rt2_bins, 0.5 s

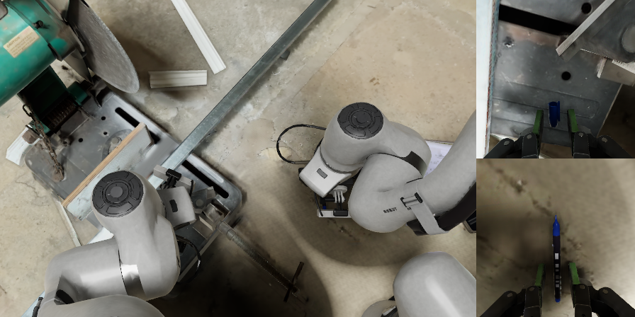R 341 -288 20, -1 -1 -100, 51 86 -1, 33. L 410 91 94, 0 0 -100, -82 -57 -1, 34. Camera 184 43 1000, 30 -19 -93, -53 -85 0

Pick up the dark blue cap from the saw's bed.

0 128 129 122 128 128 128 160 128 127 121 128 128 128 161
